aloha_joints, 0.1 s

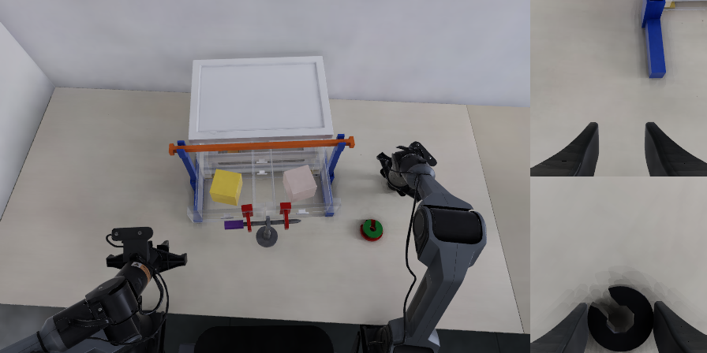R joints -10 122 -76 -19 38 65, 425 -369 22, 19 -23 -96, -81 -59 -1, 44. L joints -55 44 -21 36 55 -72, 174 249 157, 60 3 -80, 7 -100 1, 30. Camera 10 -6 937, 41 2 -91, 5 -100 0
[-0.957, 0.760, -0.367, 0.631, 0.954, -1.251, 0.31, -0.178, 2.123, -1.324, -0.332, 0.670, 1.126, 0.44]

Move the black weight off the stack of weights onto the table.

[-0.957, 0.760, -0.367, 0.631, 0.954, -1.251, 0.32, -0.182, 2.148, -1.337, -0.374, 0.660, 1.185, 0.00]
